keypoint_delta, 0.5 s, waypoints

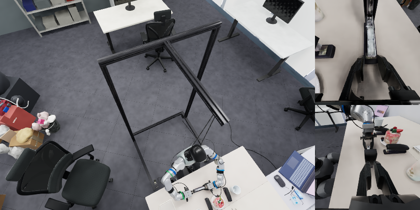R 319 1688 35, 87 44 25, 27 1 -96, 9. L 463 1789 78, -73 65 -21, -29 -2 96, 31. Camera 1800, 0 87 49, 100 0 0

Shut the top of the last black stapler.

R568488520493516495491516504 L500500500503500488496500512
